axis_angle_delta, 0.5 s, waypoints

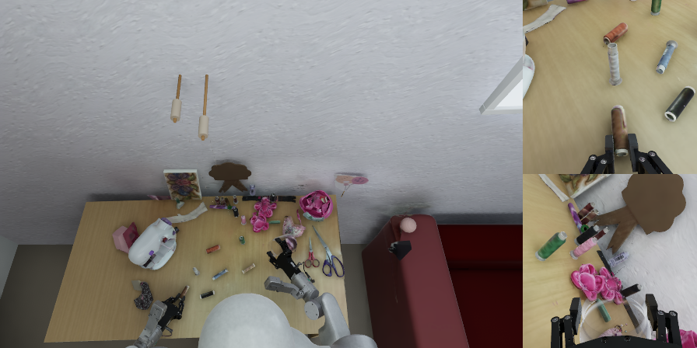R 379 -74 119, 84 51 -19, 45 -43 78, 66. L 233 286 25, 77 -44 -47, -50 -87 0, 15. Camera 43 -19 1314, 48 -1 -88, -5 -100 -1

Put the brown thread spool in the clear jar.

right position: 0.0 0.0 0.0; rotation: 0.81 0.21 0.55 0.1; gripper: 4.4
left position: 2.3 -2.5 8.0; rotation: 0.62 0.47 -0.63 11.4; gripper: 0.0
